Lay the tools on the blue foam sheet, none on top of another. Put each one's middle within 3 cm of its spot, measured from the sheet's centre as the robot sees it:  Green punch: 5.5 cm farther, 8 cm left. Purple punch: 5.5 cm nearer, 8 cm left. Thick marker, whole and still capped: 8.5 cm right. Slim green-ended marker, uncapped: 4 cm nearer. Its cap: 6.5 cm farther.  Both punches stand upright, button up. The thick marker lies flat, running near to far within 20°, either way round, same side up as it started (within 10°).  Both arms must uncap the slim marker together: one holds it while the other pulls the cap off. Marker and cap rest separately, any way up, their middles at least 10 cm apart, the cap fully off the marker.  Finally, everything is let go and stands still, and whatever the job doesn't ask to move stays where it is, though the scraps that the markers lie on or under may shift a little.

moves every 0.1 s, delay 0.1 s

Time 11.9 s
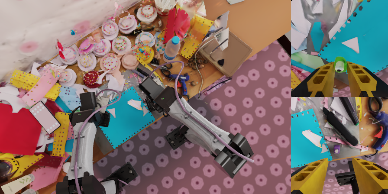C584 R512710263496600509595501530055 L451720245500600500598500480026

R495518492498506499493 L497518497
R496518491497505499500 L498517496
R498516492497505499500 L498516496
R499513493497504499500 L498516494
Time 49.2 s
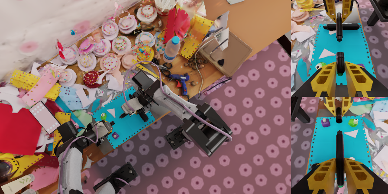C584 R480716251444573461448505585018 L461714234560570540556500417018

R503500502 L494501499
R502499502 L496501499
R500498502 L498501499
R499498503
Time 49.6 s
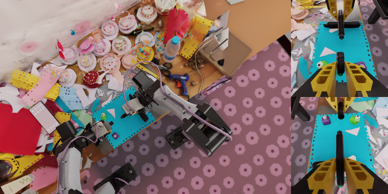C584 R482717251446575462447506585018 L459715234558572539556500417018

R498497503
R498497502
R498497502
R499498502
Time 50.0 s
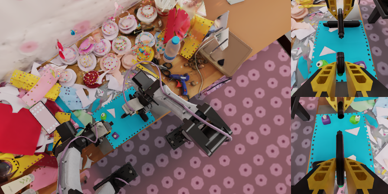C584 R482717251446575462447505585018 L459715234558572538556500417018

R499498502
R499498501
hold
hold
hold
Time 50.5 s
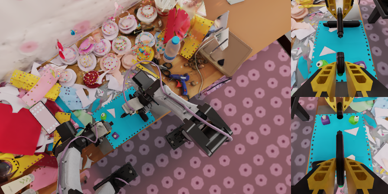C584 R482716252446575462448505585018 L459715234558572538556500417018

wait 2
R500501494499504501490 L499500508
R501501488499508502490 L498501515500499501490
R503503477499514502490 L496501527499498501490
R504505469498519501490 L496502534499497502490
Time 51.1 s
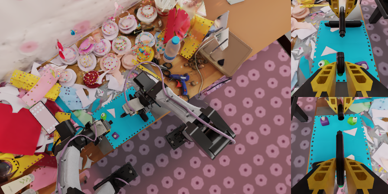C584 R482716251443574466451503587018 L458715236558572539556499417018

R500507468497523501490 L498503542499496503490
R496508474497527502490 L499505545498495503490
R494507486498524502490 L500505536498495503490
R489508491498527502490 L505506533498494503490
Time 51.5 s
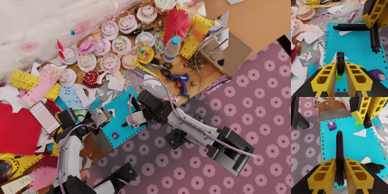C584 R483717238437573474465503594018 L458716248556573539557499418018

R485508494499528502490 L510506528498494503490
R487508495499524502490 L510505524499495503490
R485507500499525503490 L510506521500495503490
R482505504500525505490 L509507518500495503490
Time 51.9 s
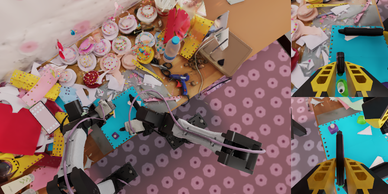C584 R481719232434573484482505598018 L462718255554575538560498420018

R485504505500520505490 L507506514500496502490
R488507506500516504490 L506509510500497502490
R490508508501513504490 L502511507
R492510506501510503490 L502512505
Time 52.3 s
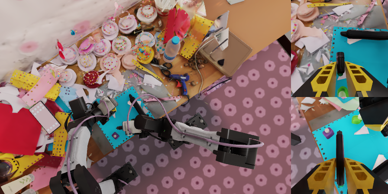C584 R477721232431572494497505600018 L464719258552576539562498422018

R494510504501507503490 L503512503
R495508505501505504490 L503512501
R495508504502504504490 L503512500
R496508503502503504490 L502512500
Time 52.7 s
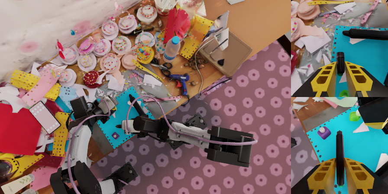C584 R476724233431573497502506600018 L464721260551576540563499422018

R497505503502503503516 L503510499500500501516
R497502503501502504516 L503507499500500501516
R497500503501502503514 L503506499500500501514
R498502502501502503500 L503505499
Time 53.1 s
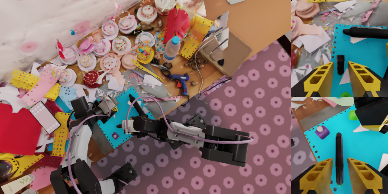C584 R475725233430572498503505600033 L464722260551576540563499422033

R500503501 L503505499
R500503502 L503505499
R501502501 L501503500
L500502500
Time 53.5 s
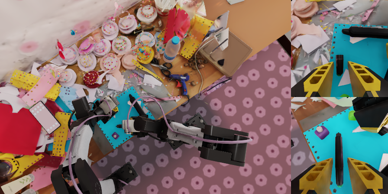C584 R475726234430571499503505600033 L464723259550576540563499422033

hold
hold
hold
hold
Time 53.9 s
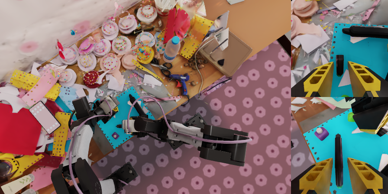C584 R475725234428570500504505600033 L464724259550577540563500422033

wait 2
R501493500 L500492499
R500484500 L500483499
R503470502500500499510 L498469498500500500510
R503457504500500500510 L494453498501500500510
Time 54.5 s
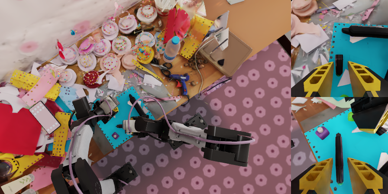C584 R475724234429570500504505600035 L465724258551577539563498422035

R509455508500500499523 L487443498503500501524
R519461511500500496518 L482442495504501501519
R524475509499499492519 L482453490502501500520
R523483505498497492510 L487464486500502499510
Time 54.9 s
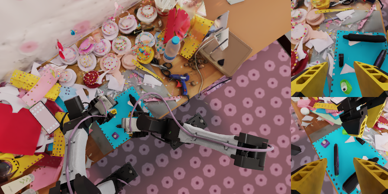C584 R475708238425566503507503600062 L461710259549577541564500423063

R517492499498496493505 L496475489500503499505
R511496497498496495500 L500480493502503499500
R505496495499496497500 L501482498503502499500
R501493497499497500500 L499482501505502499500
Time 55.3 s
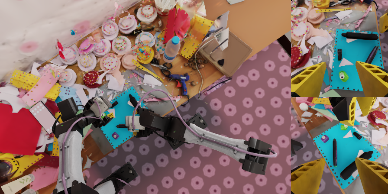C584 R481707238429571502506504600069 L459707255550578537563497423070

R498490499 L499482502505501500500
R497489499 L498482503506501500500
R497490500 L499483504505501500500
R498494500 L500489504504501499500
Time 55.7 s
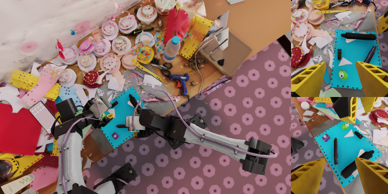C584 R481706238430571500505505600069 L458705255549578539563498422070

L501496502
hold
L500502499
L500502499
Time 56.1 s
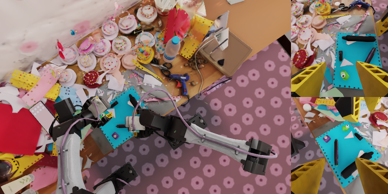C584 R481705237429570499504505600069 L458702256550576540562500422070

L500502499
L500502499
L500502499
L500502499
L500502499
L500502499
L500502499
L500502499
L501502499
L501502499
L501502499
L501502499
L501502499
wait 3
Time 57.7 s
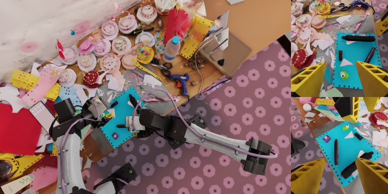C584 R481705237429570499504505600069 L458702256551576540562500422070

hold
hold
hold
hold
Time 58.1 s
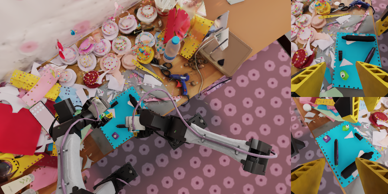C584 R481705237429570499504505600069 L459702256551576540562500422070

done
